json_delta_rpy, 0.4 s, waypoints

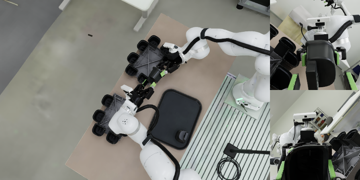R 555 -126 213, 32 93 19, 66 -7 -74, 62. L 566 -59 215, -12 -99 0, -66 8 74, 71. Camera 465 289 1528, 11 -19 -97, -86 -51 0

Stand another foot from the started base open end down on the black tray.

{"right": {"position": {"x": 3.1, "y": 0.7, "z": 0.1}, "rotation": {"roll": -0.3, "pitch": 0.0, "yaw": 0.1}, "grip": 0.25}, "left": {"position": {"x": -1.4, "y": -28.0, "z": -0.3}, "rotation": {"roll": -0.2, "pitch": 0.3, "yaw": 0.5}, "grip": 0.34}}
